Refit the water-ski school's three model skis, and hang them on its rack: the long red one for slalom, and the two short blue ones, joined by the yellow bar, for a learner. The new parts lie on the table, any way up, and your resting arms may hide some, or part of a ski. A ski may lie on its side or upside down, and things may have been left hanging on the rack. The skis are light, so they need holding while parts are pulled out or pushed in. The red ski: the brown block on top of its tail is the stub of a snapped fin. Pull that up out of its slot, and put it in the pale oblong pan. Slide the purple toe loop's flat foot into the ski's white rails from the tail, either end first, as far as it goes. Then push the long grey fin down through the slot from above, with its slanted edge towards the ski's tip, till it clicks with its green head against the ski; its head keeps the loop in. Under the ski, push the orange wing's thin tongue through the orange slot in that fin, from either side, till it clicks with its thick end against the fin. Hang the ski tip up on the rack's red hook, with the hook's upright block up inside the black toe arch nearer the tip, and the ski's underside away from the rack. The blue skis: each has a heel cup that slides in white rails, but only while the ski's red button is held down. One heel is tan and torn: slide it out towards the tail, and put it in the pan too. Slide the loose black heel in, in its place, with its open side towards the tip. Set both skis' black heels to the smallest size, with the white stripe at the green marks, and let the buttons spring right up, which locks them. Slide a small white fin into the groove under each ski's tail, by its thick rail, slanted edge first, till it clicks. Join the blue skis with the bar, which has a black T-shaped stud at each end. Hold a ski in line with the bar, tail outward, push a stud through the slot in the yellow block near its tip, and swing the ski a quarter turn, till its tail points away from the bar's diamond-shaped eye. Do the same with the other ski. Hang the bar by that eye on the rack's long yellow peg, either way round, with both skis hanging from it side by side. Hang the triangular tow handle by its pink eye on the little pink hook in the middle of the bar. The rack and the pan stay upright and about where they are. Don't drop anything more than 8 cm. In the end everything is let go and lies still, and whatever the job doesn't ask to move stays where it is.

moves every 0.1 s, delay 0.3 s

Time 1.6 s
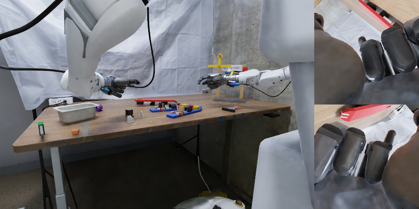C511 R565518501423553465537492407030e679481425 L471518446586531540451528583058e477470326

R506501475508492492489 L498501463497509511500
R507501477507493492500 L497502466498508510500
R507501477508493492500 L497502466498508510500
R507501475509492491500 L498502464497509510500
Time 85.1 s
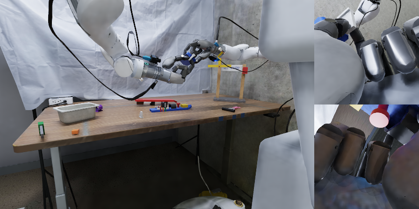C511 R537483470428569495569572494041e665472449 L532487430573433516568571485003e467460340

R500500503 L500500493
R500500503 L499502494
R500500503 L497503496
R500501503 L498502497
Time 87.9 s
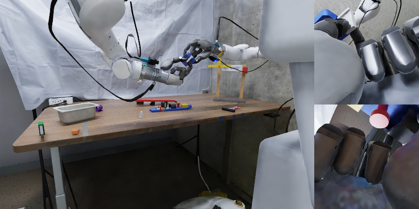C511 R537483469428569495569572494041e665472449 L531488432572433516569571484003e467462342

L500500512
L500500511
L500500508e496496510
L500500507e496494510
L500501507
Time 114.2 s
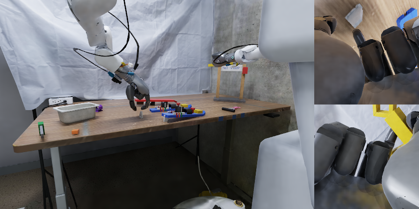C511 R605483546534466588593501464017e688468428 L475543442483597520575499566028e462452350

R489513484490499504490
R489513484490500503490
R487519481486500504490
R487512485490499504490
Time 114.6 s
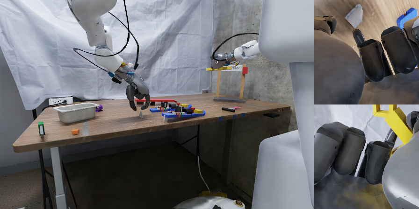C511 R600490537534484592594500465017e687470427 L475543442483597520575499566028e462452350

R489510486490500504490
R488517482486500505490
R488512486490499504490
R489511487491500504490
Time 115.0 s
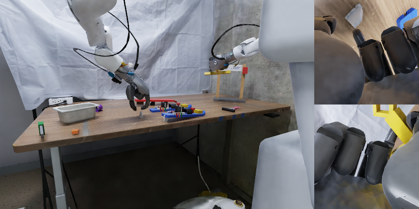C511 R596497530535501594594499465017e685473427 L475543442483597520575499566028e462452350

R487517482487500505490
R489513485490499504490
R490513487490500504490
R489519483486500504490
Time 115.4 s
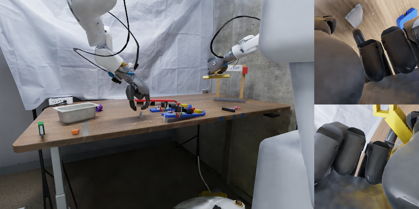C511 R591504523534520592594498466017e682476427 L475543442483597520575499566028e462452350

R490515487489500503490
R490514488490500504490
R487520483486500505490
R490516486489500503490
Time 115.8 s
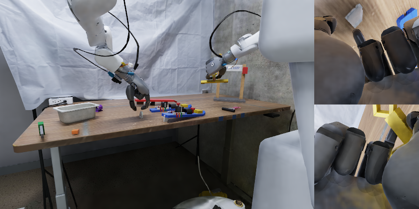C511 R586511516531537587594498467017e679480427 L475543442483597520575499566028e462452350

R490515488490500503490
R487520482486499505490
R490517485489499504490
R491517487489500503490
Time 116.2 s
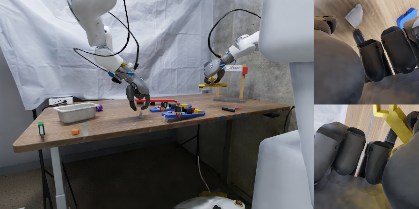C511 R582518510529552580595498468017e675482428 L475543442483597520575499566028e462452350

R487521482486500504490
R490517486489500503490
R490517486489500503490
R487521482486500505490
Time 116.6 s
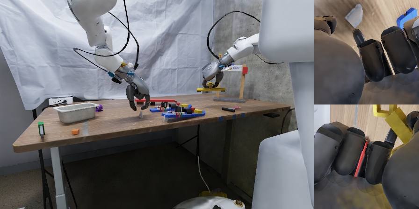C511 R578525503524567570595498469017e672484428 L475543442483597520575499566028e462452350

R490517486489499504490
R490518485489499503490
R487521481486500504490
R490518485489500503490
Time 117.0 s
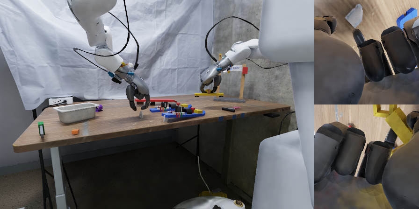C511 R573532497520580557595498469017e669486428 L475543442483597520575499566028e462452350

R491517486489500503490
R488517484488499504490
R489518484488499504490
R493517491492500502490
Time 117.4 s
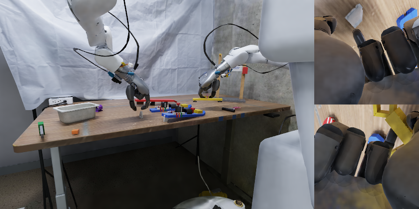C511 R569539490516589544595498470017e666488429 L475543442483597520575499566028e462452350

R496516495496500501490
R497514496497499501490
R498511496
R499510497
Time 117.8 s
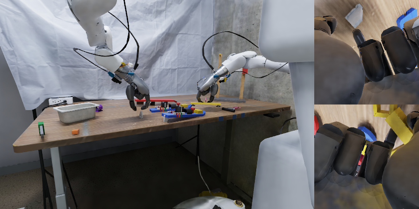C511 R566546486511594532596498471017e664489429 L475543442483597520575499566028e462452350

R498506498499500500490
R499507498
R499508499
R499508499
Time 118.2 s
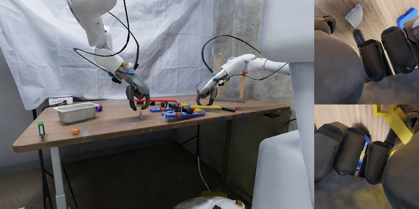C511 R565550485511595530596498471017e663490429 L475543442483597520575499566028e462452350

R499506499
R500503499
R500502499
hold
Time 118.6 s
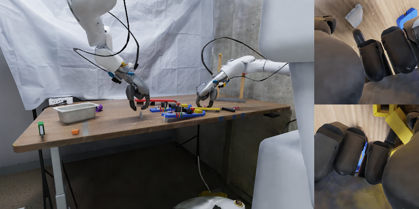C511 R565552484511595529596498471017e662490429 L475543442483597520575499566028e462452350

hold
R500501499500500500517
R500501499500500500517
R500501499500500500515
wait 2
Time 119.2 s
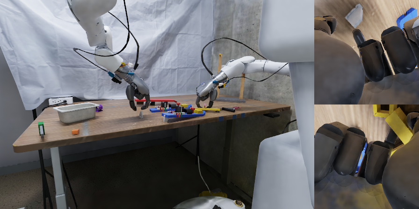C511 R565553484510595529596498471022e662490429 L475543442483597520575499566028e462452350

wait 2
R498485496
R497470492
R496453495500500501527
R499447500501500500527
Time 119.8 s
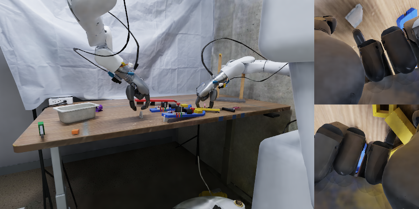C511 R565553484511595529596498471029e662490429 L475543442483597520575499566028e462452350

R500465504502500500514
R500485505
R501499502
hold
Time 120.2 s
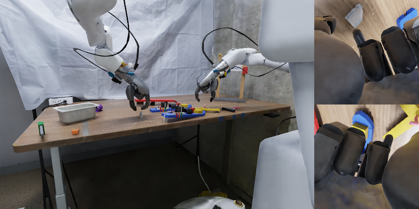C511 R564537481510596527596498471054e664489430 L475543442483597520575499566028e462452350

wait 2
R499499501e500500501
R495499501499501501500e499500501
R489499502499503502500e497500502
R483499502498505502500e495501502
R478499501497507503500e493502503
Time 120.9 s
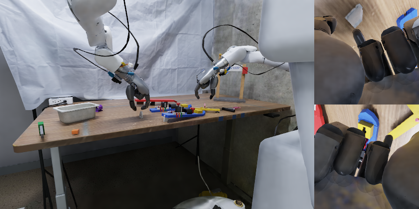C511 R564535482510595528596498471055e664488431 L475543442483597520575499566028e462452350

R473498500497508504500e492502504
R471498500497509504500e491502504
R468498500496509504500e489502505
R467498500496510504500e488502506
